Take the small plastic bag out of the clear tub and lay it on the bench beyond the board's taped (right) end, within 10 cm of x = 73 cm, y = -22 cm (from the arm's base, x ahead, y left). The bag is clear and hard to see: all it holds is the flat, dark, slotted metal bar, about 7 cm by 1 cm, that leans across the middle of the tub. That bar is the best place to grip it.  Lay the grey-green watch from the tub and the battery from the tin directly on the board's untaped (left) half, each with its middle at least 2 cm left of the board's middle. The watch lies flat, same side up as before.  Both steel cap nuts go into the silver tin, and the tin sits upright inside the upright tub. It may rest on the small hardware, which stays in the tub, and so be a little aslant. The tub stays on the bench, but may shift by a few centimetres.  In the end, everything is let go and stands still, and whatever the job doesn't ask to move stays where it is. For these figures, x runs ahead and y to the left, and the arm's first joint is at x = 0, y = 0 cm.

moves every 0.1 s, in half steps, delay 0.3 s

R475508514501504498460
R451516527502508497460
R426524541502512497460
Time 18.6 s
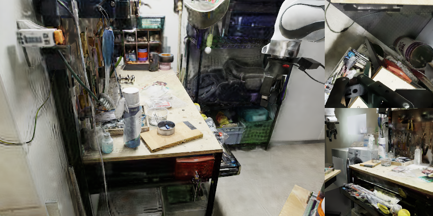C526 R596584424489598486431482430089e654512325

R410528546502514497460
R408526549501516496465
R405522553501516496475
R406518555501516496485
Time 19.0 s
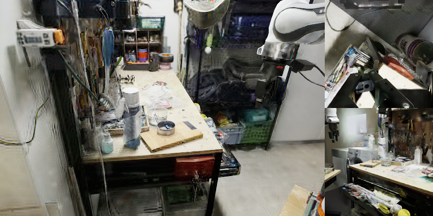C526 R587588428489599488428484432050e650510330

R407516557501516496495
R407518557502516497500
R405518557502516497500
R406518555502516497500
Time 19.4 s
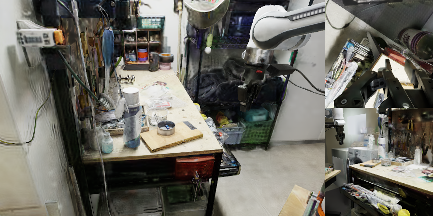C526 R577592434491599490424486436030e643506338

R404518554501518496500
R403520556501518496500
R405520557502518497500
R404520559502516497500
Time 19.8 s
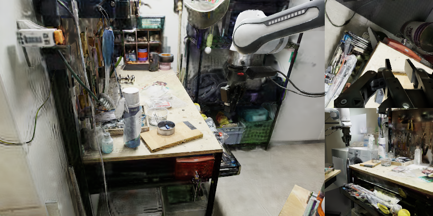C526 R565596440492599492420489442030e634504347

R402520558502516497500
R403520556502516497500
R403520556502518497500
R400522556502518497500
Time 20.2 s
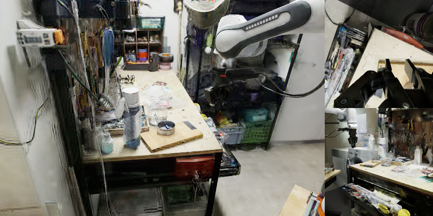C526 R553599447494600494416492447030e624504356

R403522556501516498500
R400522556501516498500
R399522558501518498500
R402522558502518497500
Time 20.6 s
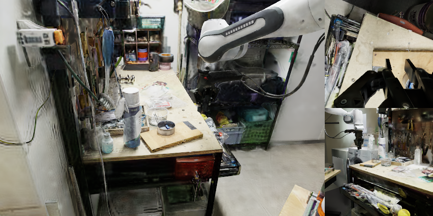C526 R541603454496600496412495453030e614506364

R399522558502518497500
R403522556502516497500
R411520552502514497500
R427514543501512498500
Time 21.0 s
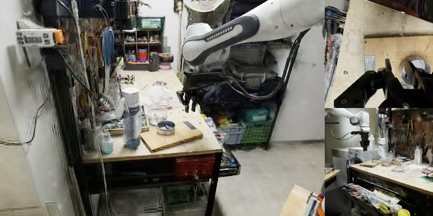C526 R527608461498600498408497460030e603510373

R440510536500510497500
R452506529500510497500
R458502524500510497500
R464500519500508497500
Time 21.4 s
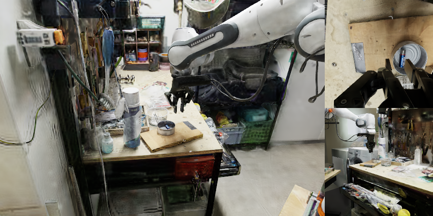C526 R518611467498600500407498464030e596515378

R468498514500506497500
R472498512498506496500
R475498511498506496500
R476500512498506496500
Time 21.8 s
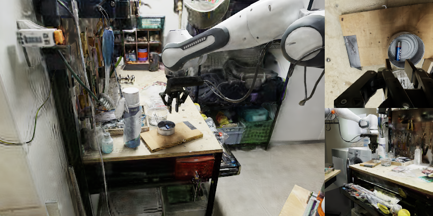C526 R513612470499600500406499467030e592518381

R476500512500506497500
R481498509
R486496505
R492494501
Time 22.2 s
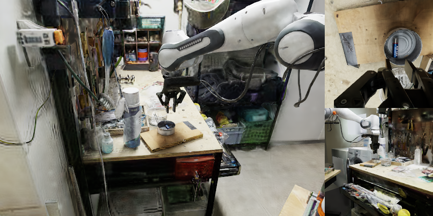C526 R511613471499600500405499468030e590520383

R494492501
R494494501
R497496500
hold
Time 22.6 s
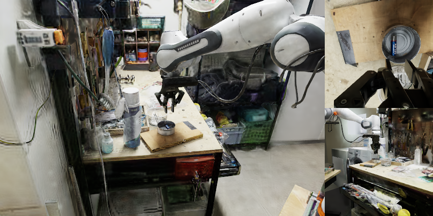C526 R509613471500600500405500469030e589521384

hold
hold
hold
hold
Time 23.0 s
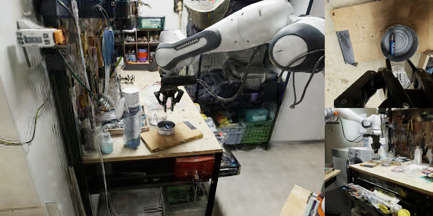C526 R509613471500600500405500470030e588522384

hold
R501526488500494500500
R498554476500490500500
R499554477500490500500
R501572481502490501500
R502580487503490502500
R505564494503492502500
R505560496503492502500
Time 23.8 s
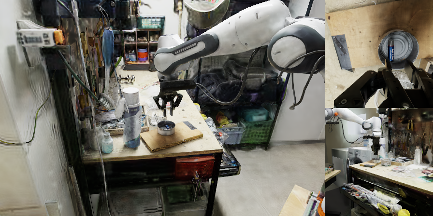C526 R508619469501600498405501468030e587523385

R506554499503492502500
R504548501502492504500
R506544499502492504500
R504536501502494504500
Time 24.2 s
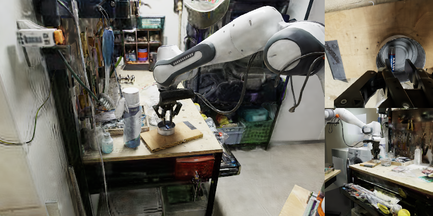C526 R508630468502600499405501468030e585524386

R503528500502494504500
R503520500504494505500
R503516500504494505500
R504514498502494504500
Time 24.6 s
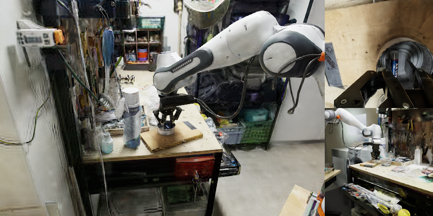C526 R508634468502600499406502467030e584526387

R504514498502494504500
R504510498502494504492
R504510498502494504492
R504510498502494504495
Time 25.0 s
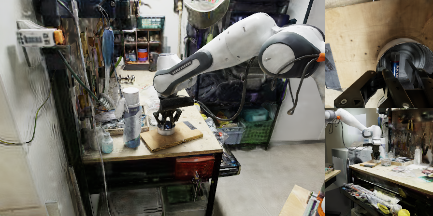C526 R508635468502600499406502467030e584526387

R508512499502494504500
R508512499502494504478
R508512499500496503478
R510512497500498503479
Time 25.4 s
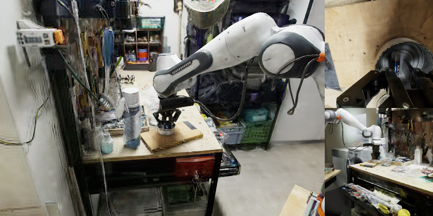C526 R508635468502600499406501467022e584526387

R509512494499498502486
R509512494499498502486
R509512494499498502486
R509490494
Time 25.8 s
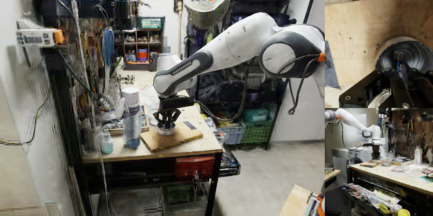C526 R507635468501600500406501465014e584526387

R509468494
R509432494
R509396494
R509402494
R508422496
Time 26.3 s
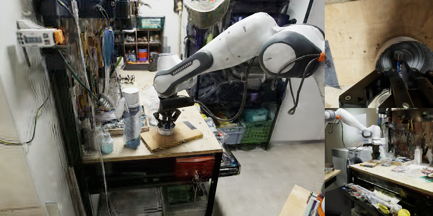C526 R507635468500600501406501465014e585525386

R510452497
R508474499
R507484500
R504484501
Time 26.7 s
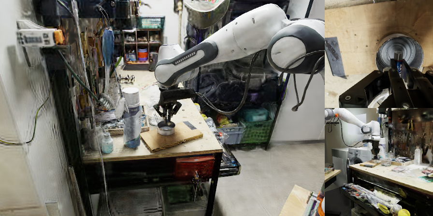C526 R508624468499600501406499465014e587522384

R502484501
R499488502
R500492500
hold
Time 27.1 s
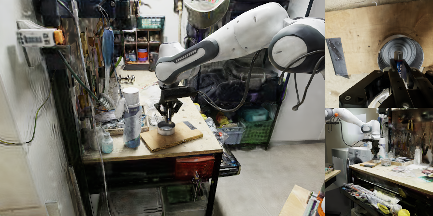C526 R509623468500600500406500465014e587522384

hold
hold
hold
R493488485500490500490
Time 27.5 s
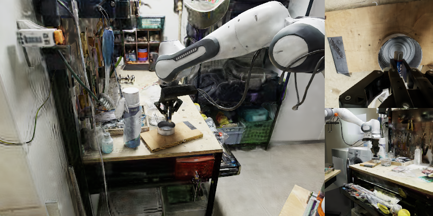C526 R509622468500600500406500465014e588521383

R485472472500478500490
R475456452500464500490
R467442439500454500490
R465444435503450500490
R468448438503448500490
R475464445503446500490
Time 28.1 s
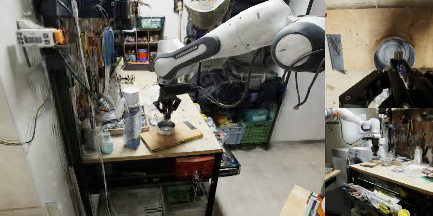C526 R506618463500600499413499451014e588520382

R482478453501446498490
R486490461501446498490
R489498465501446498490
R490504466503446500490
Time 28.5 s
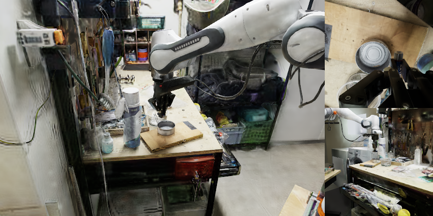C526 R501610454500600499429499430014e590518378

R490508466503444500490
R488526459503452500490
R484544454503458500490
R485570459504474501490
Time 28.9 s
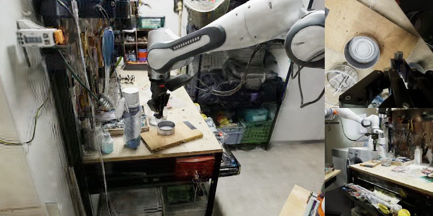C526 R498610450500600499451499413014e590517377

R485588467506484502490
R484594474505492504490
R484594484503496502490
R485592489
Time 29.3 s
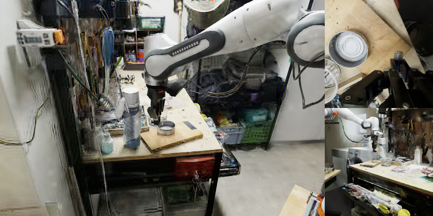C526 R496616443501600498466499406014e589517376

R486578495
R485564497
R487548498505500504490
R487536498505500504490
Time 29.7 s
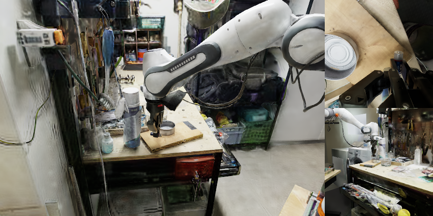C526 R496629440502600498467499405014e587519377

R487528498505500504490
R488524499505500504490
R488520499505500504514
R488516499505500504512
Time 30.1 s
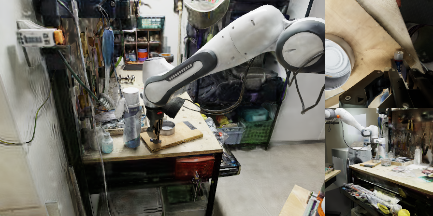C526 R495634440502600498468499405014e585521378

R490514500505500504512
R490514500
R493492500
R496466499
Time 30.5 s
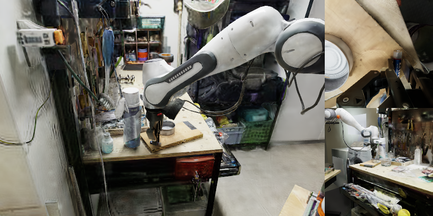C526 R495635440501600499468499405026e585521378

R497432500
R499402502
R503414500
R505438496
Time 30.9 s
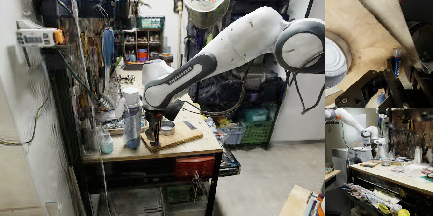C526 R494634440500600500469500405026e585520378

R508468496
R508486496498504496500
R508492496498504496500
R507492497498504496500
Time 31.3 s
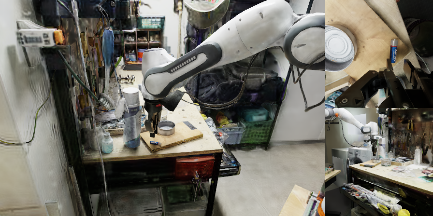C526 R493624440498600501469501405026e588518376

R504492498
R503490500
R500492500
R500494500
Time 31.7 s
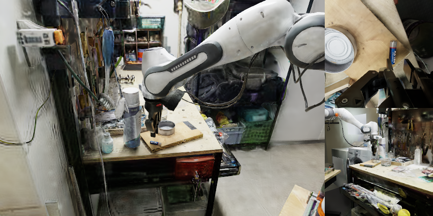C526 R494624440500600500468500405026e588518376

hold
hold
hold
hold
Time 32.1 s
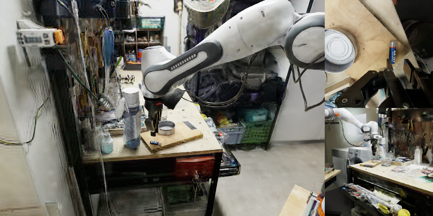C526 R494623440500600500468500405026e588518376

R518494523500504500500
R535488547500508500500
R534488545500508500500
R534484562500508500500
R531484569500510500500
R529482580499510502500
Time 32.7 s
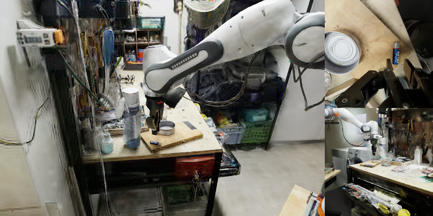C526 R497622444500600500464500407026e589518377

R520486586499522502500
R508492585499532502500
R491500585499542502500
R476506584498548503500
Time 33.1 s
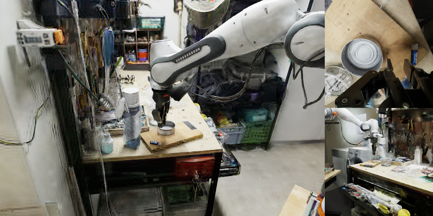C526 R503618454501600501458501409026e590518379

R465508586498550503500
R457510590496550505500
R452510594496550505500
R449510594496550505500
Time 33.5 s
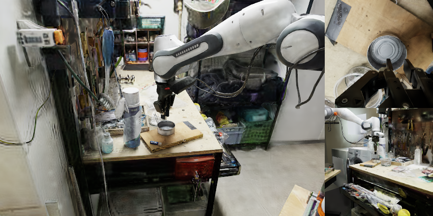C526 R504616468501600503436503423026e587522384

R454512571496536505500
R456514564496532505500
R456512557496530505500
R460510555498528503500
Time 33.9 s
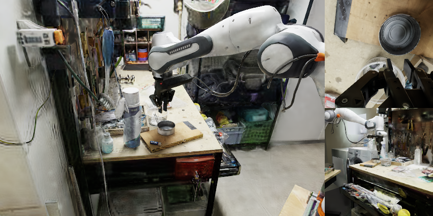C526 R501615478501600503421503439026e583529390

R463510548498522503500
R465512541498518503500
R467514535498516506500
R468514531498514506500
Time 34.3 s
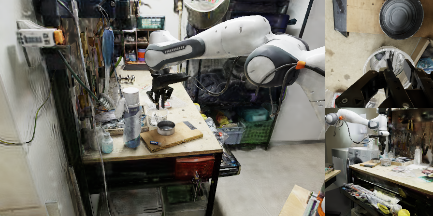C526 R499614485502600502413503451026e579536395

R470514528498512506500
R472512525498510503500
R472512525498510503500
R472514522498510503500
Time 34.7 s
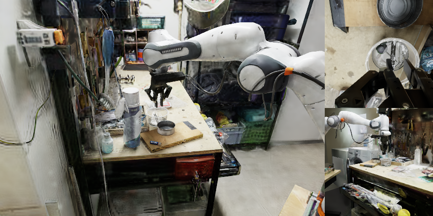C526 R497614489501600502409502458026e577542398

R473516517499506504500
R475516511498502506500
R478516506
R480514503
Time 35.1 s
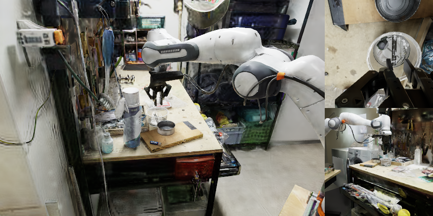C526 R496614492502600502407503463026e575546400

R482512502
R483514500
R487514501
R492510501
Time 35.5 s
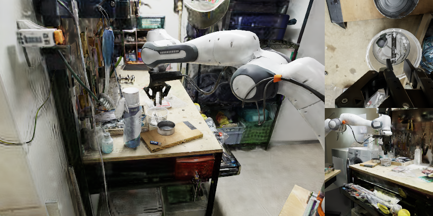C526 R495614493500600502407501464026e575548402

R494504501
R496500499
hold
hold
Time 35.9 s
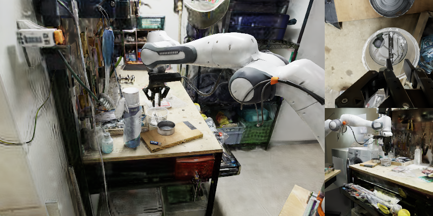C526 R494616493499600501407500464026e574550402

hold
R504500501
hold
hold
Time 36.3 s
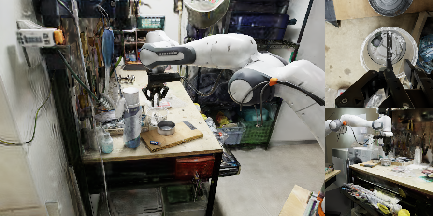C526 R493616493499600502407500463026e574550402

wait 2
R508528496498504499500
R514554495497506498500
R512582497497504498500
R506598499
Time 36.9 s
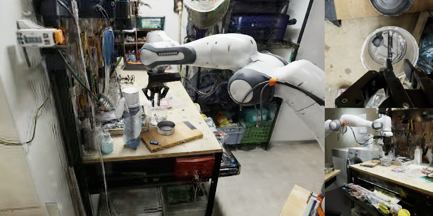C526 R494616493499600502407500463026e574550402

R502576501
R497564500
R496552499
R494542498
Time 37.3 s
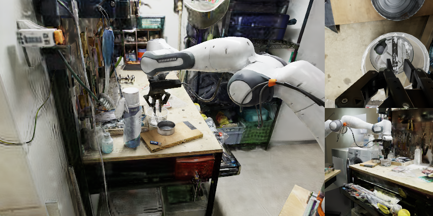C526 R496628492502600499407501464026e573551402

R494540498
R492534497
R492528497
R492522497
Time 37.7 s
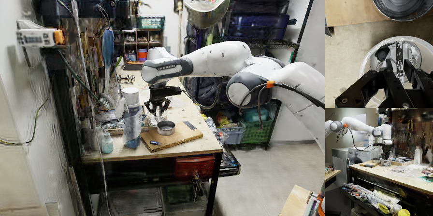C526 R496635493502600499407501464026e573553403

R494520498
R494518498
R494518498
R494518498500502503474
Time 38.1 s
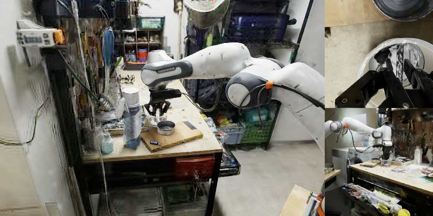C526 R496637493501600499407501464026e573553403

R494518498500502503474
R494516498500502503477
R497514498502500501488
R497514498502500501489
